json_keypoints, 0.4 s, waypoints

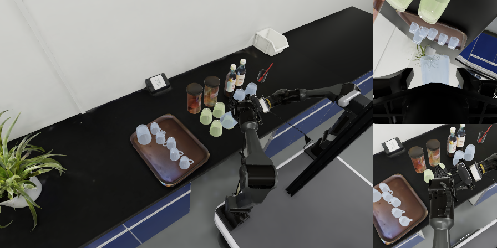R 319 18 204, 28 90 -34, -90 12 -42, 84. L 297 78 259, 42 -39 -82, 88 -3 47, 59. Camera -121 618 1002, 53 -33 -78, -53 -85 0
{"right": {"points": [286.2, -89.8, 244.0, 366.1, 12.2, 225.7, 272.3, 24.3, 181.4]}, "left": {"points": [246.9, 125.1, 357.5, 331.8, 76.6, 277.5, 262.1, 79.1, 240.8]}}

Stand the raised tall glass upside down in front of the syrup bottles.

{"right": {"points": [286.4, -89.4, 243.9, 366.8, 12.5, 225.7, 272.0, 24.8, 181.2]}, "left": {"points": [252.9, 117.8, 347.3, 317.7, 68.9, 256.9, 283.9, 70.7, 239.7]}}
